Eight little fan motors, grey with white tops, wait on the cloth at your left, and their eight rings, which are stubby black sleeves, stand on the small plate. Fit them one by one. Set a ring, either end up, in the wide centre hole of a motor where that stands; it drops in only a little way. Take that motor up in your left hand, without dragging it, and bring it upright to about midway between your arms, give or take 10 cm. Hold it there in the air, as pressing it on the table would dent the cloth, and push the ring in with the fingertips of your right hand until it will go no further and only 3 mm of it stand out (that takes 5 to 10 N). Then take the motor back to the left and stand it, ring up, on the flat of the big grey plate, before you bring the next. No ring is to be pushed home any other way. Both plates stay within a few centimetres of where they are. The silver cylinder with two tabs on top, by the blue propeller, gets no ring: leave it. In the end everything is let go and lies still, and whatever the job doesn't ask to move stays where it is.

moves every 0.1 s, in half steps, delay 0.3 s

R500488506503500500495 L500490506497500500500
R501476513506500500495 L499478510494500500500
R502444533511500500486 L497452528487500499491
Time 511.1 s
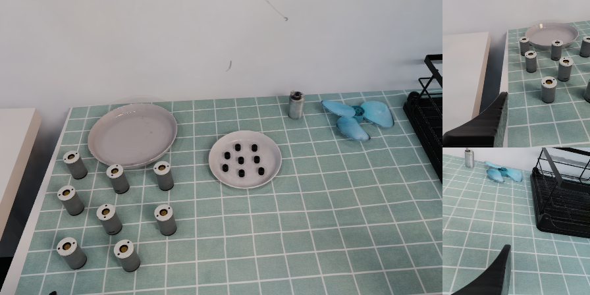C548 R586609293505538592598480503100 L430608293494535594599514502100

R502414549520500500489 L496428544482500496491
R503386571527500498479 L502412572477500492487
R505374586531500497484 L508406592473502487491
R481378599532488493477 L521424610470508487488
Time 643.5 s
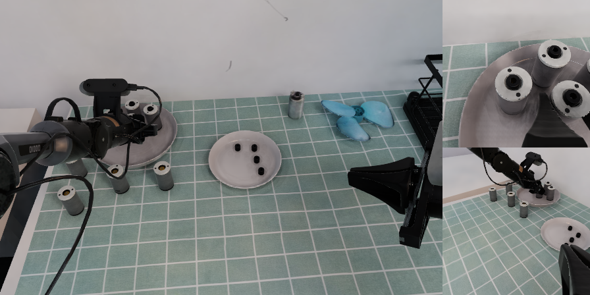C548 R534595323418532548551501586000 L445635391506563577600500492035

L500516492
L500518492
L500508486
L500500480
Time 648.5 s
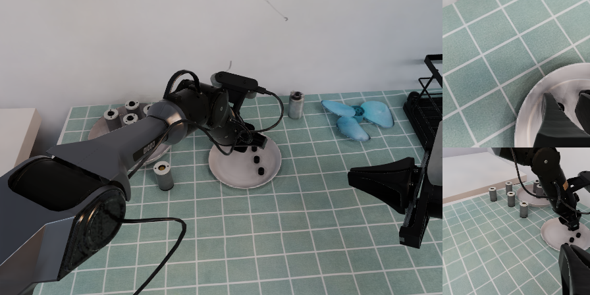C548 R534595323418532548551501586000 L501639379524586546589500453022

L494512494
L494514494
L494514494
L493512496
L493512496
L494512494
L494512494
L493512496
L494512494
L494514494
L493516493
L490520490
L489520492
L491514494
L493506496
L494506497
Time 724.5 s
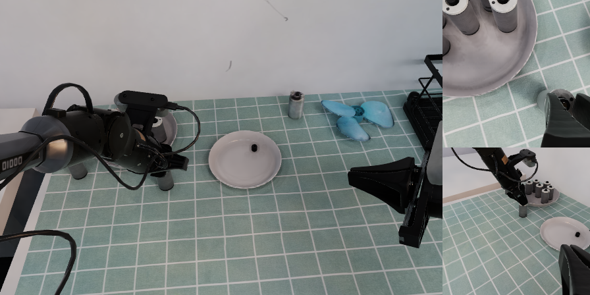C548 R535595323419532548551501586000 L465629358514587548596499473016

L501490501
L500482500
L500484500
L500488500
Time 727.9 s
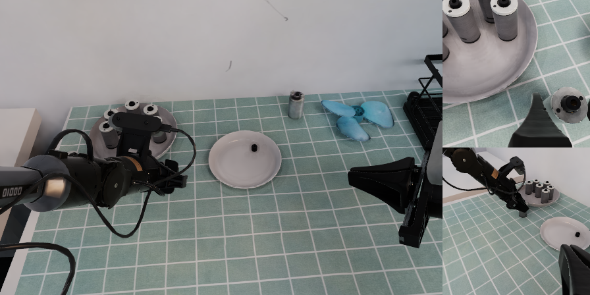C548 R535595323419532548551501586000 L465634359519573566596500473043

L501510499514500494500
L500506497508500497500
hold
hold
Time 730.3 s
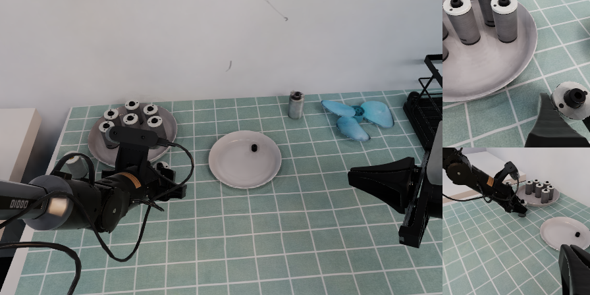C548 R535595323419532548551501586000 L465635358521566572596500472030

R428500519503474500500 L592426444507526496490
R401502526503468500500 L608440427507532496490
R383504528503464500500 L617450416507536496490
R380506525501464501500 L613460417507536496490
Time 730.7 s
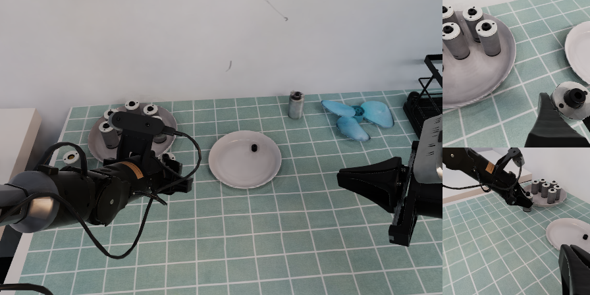C548 R530596324416533543546502589000 L472625353526565571594500465030

R384510521501466501500 L606464422506534494490
R405512513500474500500 L587472437504528496490
R424512506501480499500 L572476450504522496490
R449508500503486500500 L548482466504514496490
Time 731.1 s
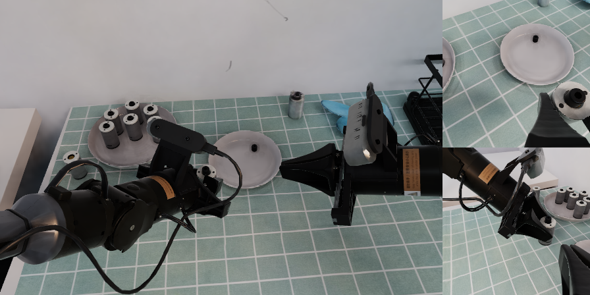C548 R512598329409532527529501596000 L490619340541563566585500447030

R466506500503492500500 L532484479504510496490
R482502502 L517482491504504496490
R490496501 L511478500504502496490
R494494503 L509478503504500496490
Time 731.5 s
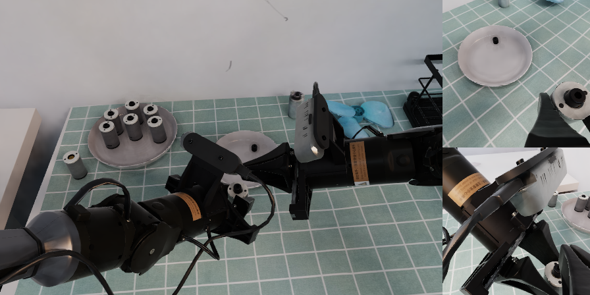C548 R499601330407532516518502598000 L501619331549563560577500436030

R496494504 L509478503504500496490
R497494503 L509478503504500496490
R497492503 L509478503504500496490
R497492503 L507478504504500496490
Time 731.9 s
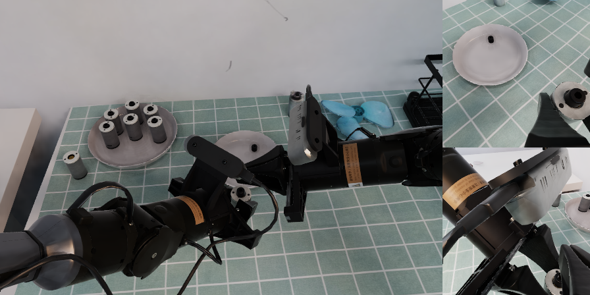C548 R499602330407532515517503598000 L501619331550563560577500436030

R497494503 L507478504504500496490
R497492503 L507478504503500494490
R497492503 L506478503503500494490
R497492503 L507478504503500494490
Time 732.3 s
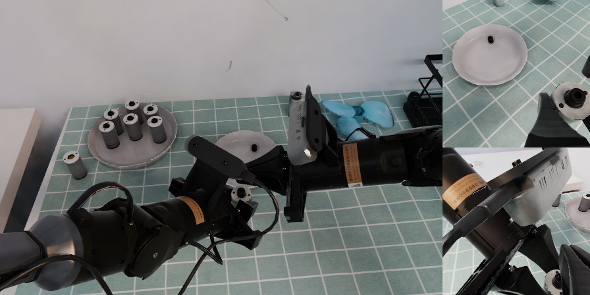C548 R499602330407532515517503598000 L501619331550563560577500436030

R497492503 L506478506504500496490
R497492503 L504478504504500496490
R497494503 L504478504504500496490
R497496503 L506478506504500496490
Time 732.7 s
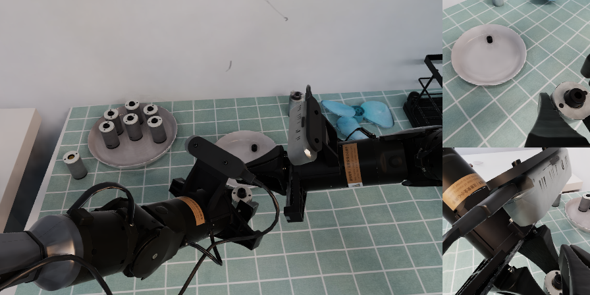C548 R499602330407532515517502598000 L502619330550563560577500436030

L504478504504500496490
L504478504504500496490
L504478504504498496490
L506478506504498496490
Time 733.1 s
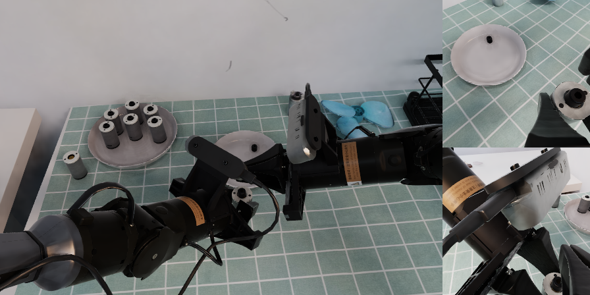C548 R498601330407532516517502599000 L502619330550563560577500436030

R501512499 L504478504504500496490
R501528496 L506478503504500496490
R501534496 L507478504503500494490
R501534496 L506478506504500496490
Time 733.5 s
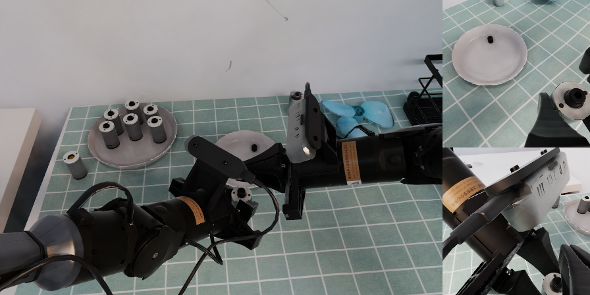C548 R498601330407532516517501599000 L501619331550563560577500436030

R501532493499498499500 L507472507507500493490
R503532491497498497500 L509466508508500491490
R506542489496498496500 L511458511510500490490
R507550487494498494500 L513450515511500489490
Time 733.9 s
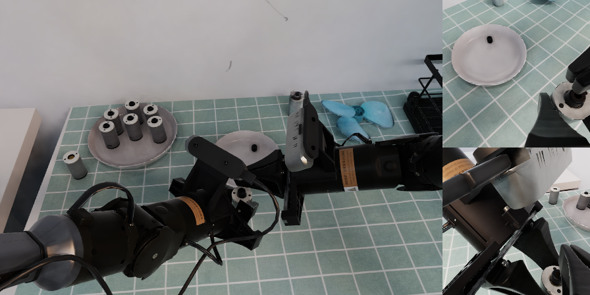C548 R498605331407533517518500598000 L502619331550563560577500436030

R510556487494498492500 L516442518515498487490
R513568487491500489500 L517432523518498484490
R514574486490500485500 L520424525521500481490
R517576483489500483500 L524416527522500480490
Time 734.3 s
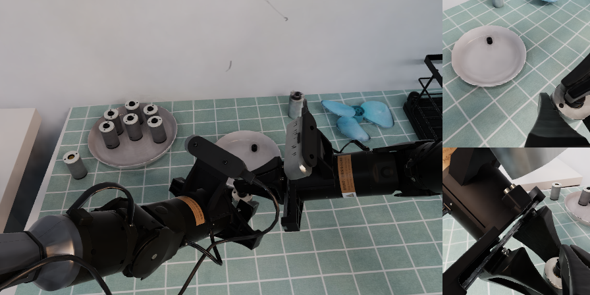C548 R498608330407533516517500599000 L502619331550563560577500436030

R517570483489500483500 L524416527522500480490
R515566484490500485500 L524416527522500480490
R511538489493500490500 L517438520515500484490
R504508493494500497500 L511460511510500490490
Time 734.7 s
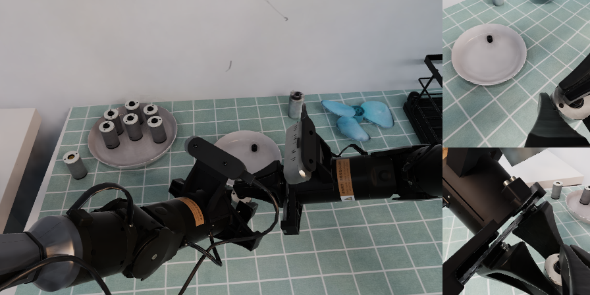C548 R498610330407532516517500599000 L501619330550563560577500436030

R503494494497500500500 L509470508507500493490
R500482497499500501500 L506480506504500496490
R503462497 L506478506504500496490
R506444497 L506478506504500496490
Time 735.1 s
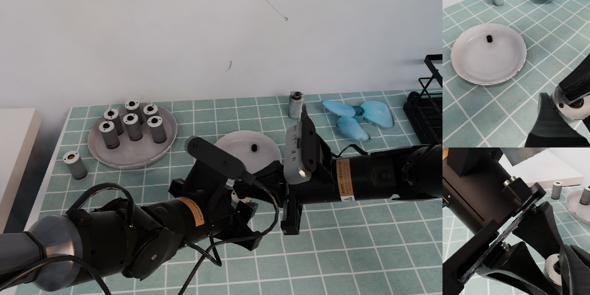C548 R498610330407532516517501599000 L501619330550563559577500436030

R531438508501506501500 L506478506506500494490
R558446518501514501500 L506478506506498494490
R552466518500512500500 L506476506506498494490
R534486508499506499500 L506478506504500496490
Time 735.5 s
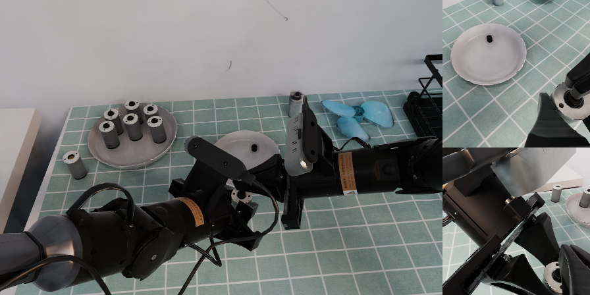C548 R498605330407532516517501599000 L501619330550563559577500436030

R514498497 L507478504504500496490
R508500494 L507478504504500496490
R507498496 L507478504504500496490
R507498496 L507478504504500496490
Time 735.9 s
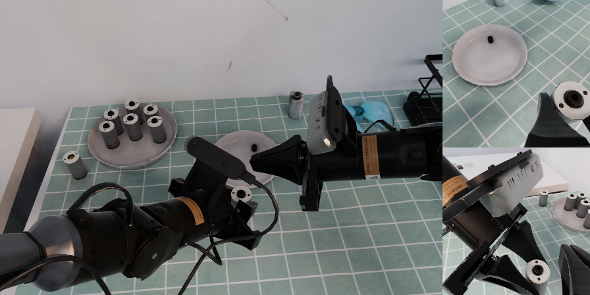C548 R504600333408532521522501597000 L501619331550563560577500436030

R507498496 L507478504503500494490
R507498496 L507478504503500494490
R507498496 L507478504503500494490
R507498496 L506478506504500496490
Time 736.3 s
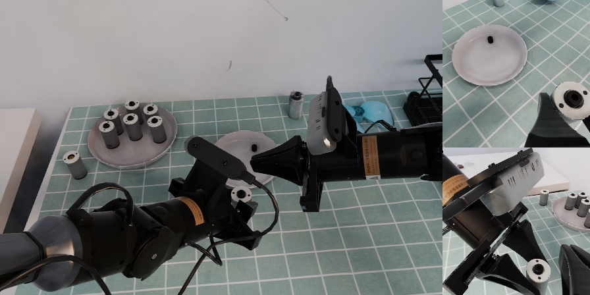C548 R504600333408532521522501598000 L501619331550563560577500436030

R506498497 L506478506504500496490
R503498497 L504478507504498496490
L504478507504500496490
L506478506504500496490
